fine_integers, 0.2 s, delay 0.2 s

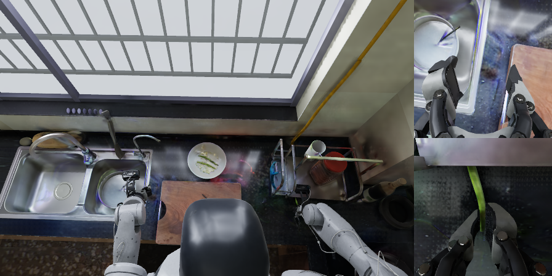R 331 -422 204, 29 0 -96, -2 -100 0, 6. L 385 329 340, 64 10 -76, 15 -99 0, 59. Camera 70 14 1516, 44 2 -90, 3 -100 -1
33135,-42194,20359,-31071,338,-4583,603,38535,32943,34026,-28922,-2199,-10604,5910

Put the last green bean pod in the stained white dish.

26627,-40901,23641,-31078,-847,-4576,194,38527,32950,34018,-28926,-2202,-10608,5993
